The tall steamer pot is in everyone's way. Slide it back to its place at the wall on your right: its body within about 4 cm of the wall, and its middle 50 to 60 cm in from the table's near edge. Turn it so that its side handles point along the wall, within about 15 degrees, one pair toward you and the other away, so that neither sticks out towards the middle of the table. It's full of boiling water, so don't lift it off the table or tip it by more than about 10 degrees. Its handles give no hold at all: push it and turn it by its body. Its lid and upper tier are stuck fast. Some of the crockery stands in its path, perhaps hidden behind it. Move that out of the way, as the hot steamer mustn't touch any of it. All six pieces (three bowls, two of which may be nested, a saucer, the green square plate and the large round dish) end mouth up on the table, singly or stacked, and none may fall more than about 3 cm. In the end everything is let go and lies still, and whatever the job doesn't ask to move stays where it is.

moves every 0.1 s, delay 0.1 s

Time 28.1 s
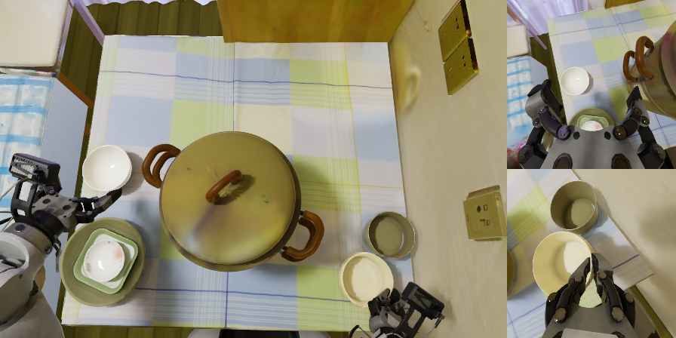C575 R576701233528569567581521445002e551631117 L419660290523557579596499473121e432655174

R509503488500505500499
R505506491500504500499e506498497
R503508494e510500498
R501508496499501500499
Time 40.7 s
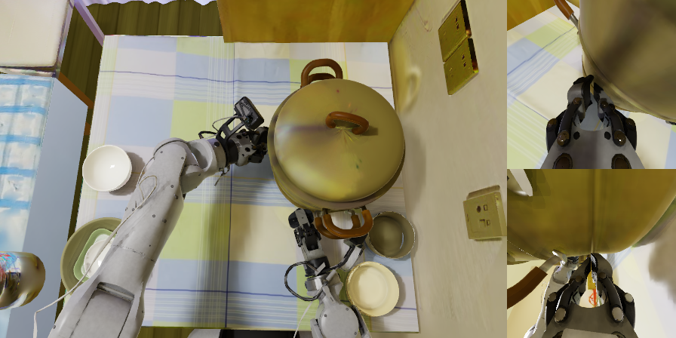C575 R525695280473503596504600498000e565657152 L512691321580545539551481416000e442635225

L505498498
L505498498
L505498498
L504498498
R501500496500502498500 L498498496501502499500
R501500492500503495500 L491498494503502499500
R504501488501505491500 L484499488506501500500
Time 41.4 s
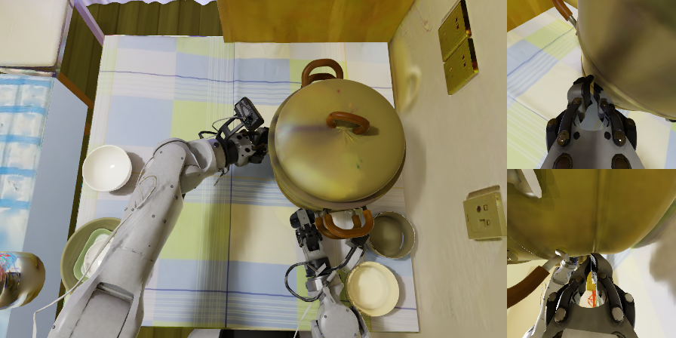C575 R527694279476503597508600498000e565657150 L512689320582543539549482415000e439637222

R508500486501506488500 L480502483507501501500
R513501487500507486500 L484504475508502500500
R517500489500507485500 L489503471510502500500
R520500492500508485500 L494503468510502501500e470513470
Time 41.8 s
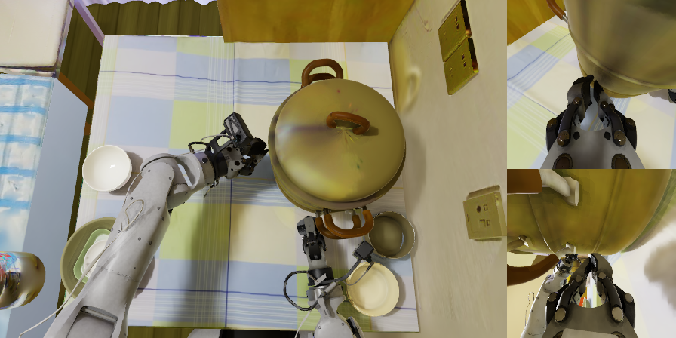C575 R533694275487505599528596498000e564655146 L506689312583538542547494412000e431643213

R522500494499508484500 L498503467510502501500e472509472
R522500497499508484500 L503503467510502501500
R522499498499508484500 L506504467510502501500
R522500500498508484500 L509502468510502500500
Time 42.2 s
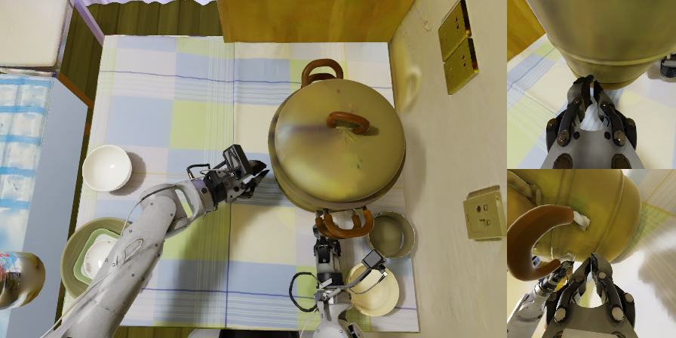C575 R543694274501508600550586493000e564654143 L508689299583532545545508411000e423647202

R522499502497508484500 L511502470510501501500
R521499504497508484500 L515503473510501501500
R520498506497507485500 L518502474510501501500
R516498509497506487500 L518502480508501501500
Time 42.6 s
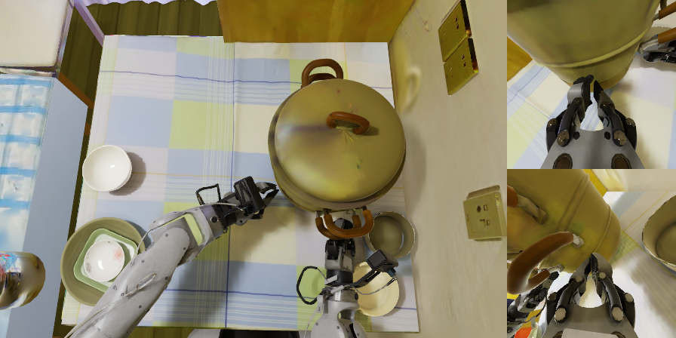C575 R552694275514510598568571483000e563654144 L514689288583526549544523413000e421650194

R513498511497505489500e491504509 L518501485506501500500
R506499513498504493500e490504510 L514500496504500500500
R503500512499503497500 L512501502503500500500
R500500512 L508501509502498501500
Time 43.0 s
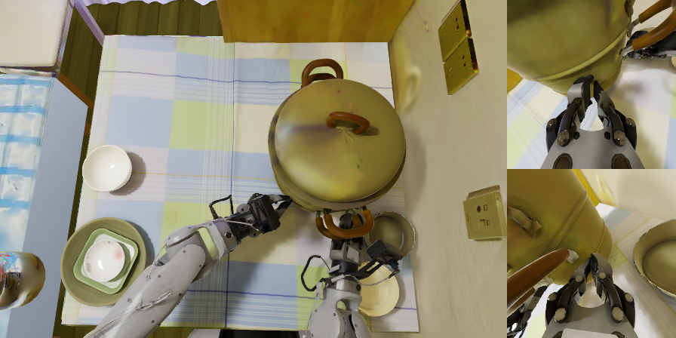C575 R556693280521511597574563477000e561655147 L521689285584522550543529414000e423651192

R499500511500501499500 L506501512
R500501511 L505498514500497500500
R500500511500502500500 L504497515501496500500
R502500512 L505497516501495500500
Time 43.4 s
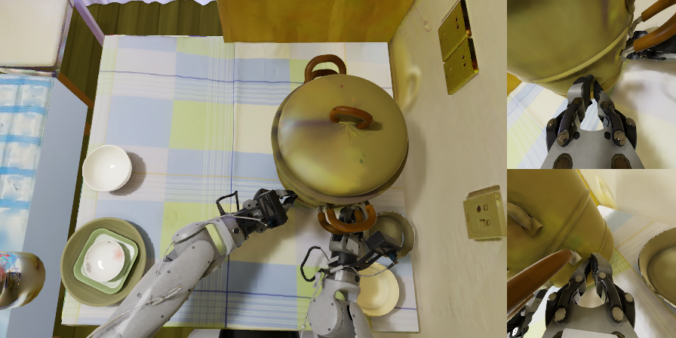C575 R557693284523511597575562475000e560657151 L523690289582523552546529416000e427651194

R502500513500502501500 L505498518500495500500
R503500514500503501500 L506498520500494500500
R503500515 L506497522501494500500
R504500516500502500500 L507497521501494500500
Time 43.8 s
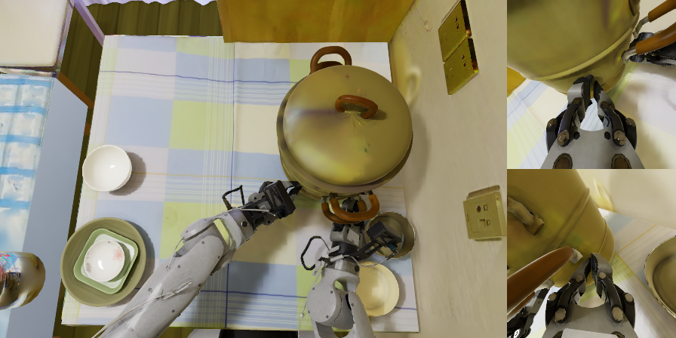C575 R559693289526511596573562473000e558658156 L526690295578523558551529419000e432652197

R504500516500503500500 L507497521501494500500
R504500516500503500500 L508497521500494499500
R504500516500503500500 L507497521500494500500
R505500516500503501500 L507497521500494500500
